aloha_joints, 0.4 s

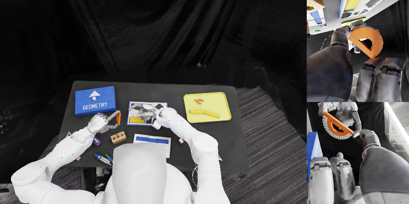R joints 62 -13 -2 43 -24 28 22, 481 91 143, -39 90 17, -72 -42 56, 62, tips -53 -62 202, -51 -134 201, -22 -77 99, -3 -78 93, 16 -85 82. L joints 54 -64 0 85 -107 -60 22, 458 187 135, 53 -66 -52, 58 -17 80, 80, tips -59 50 200, -63 145 198, -28 75 100, -8 77 94, 9 86 86. Camera 78 -28 1154, 43 -1 -90, -1 -100 0
[0.945, -1.117, 0.004, 1.482, -1.866, -1.039, 0.385, 0.83, -0.059, 0.050, 0.200, -0.063, 0.145, 0.198, -0.028, 0.075, 0.100, -0.008, 0.077, 0.094, 0.009, 0.086, 0.086, 1.090, -0.228, -0.042, 0.758, -0.425, 0.485, 0.380, 0.65, -0.053, -0.062, 0.202, -0.051, -0.134, 0.201, -0.022, -0.077, 0.099, -0.003, -0.078, 0.093, 0.016, -0.085, 0.082]

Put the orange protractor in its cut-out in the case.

[0.793, -1.081, 0.176, 1.504, -1.897, -1.040, 0.337, 0.76, -0.059, 0.050, 0.200, -0.063, 0.145, 0.198, -0.028, 0.075, 0.100, -0.008, 0.077, 0.094, 0.009, 0.086, 0.086, 1.089, -0.228, -0.039, 0.758, -0.427, 0.486, 0.379, 0.68, -0.053, -0.062, 0.201, -0.051, -0.134, 0.201, -0.022, -0.077, 0.099, -0.003, -0.078, 0.093, 0.016, -0.085, 0.082]
